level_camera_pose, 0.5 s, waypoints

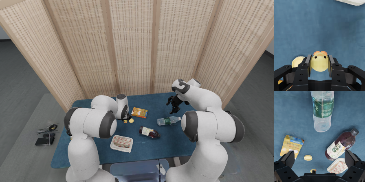R 250 890 654, -49 87 -8, 16 0 -99, 85. L -131 1018 626, 0 100 0, -100 0 1, 26. Camera 1103, -2 71 70, 100 3 0
R563723413451587492516500401085 L467754407500600500400500501026

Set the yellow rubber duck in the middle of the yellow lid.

R562723413451587492516500401085 L476752414500600500400500500000
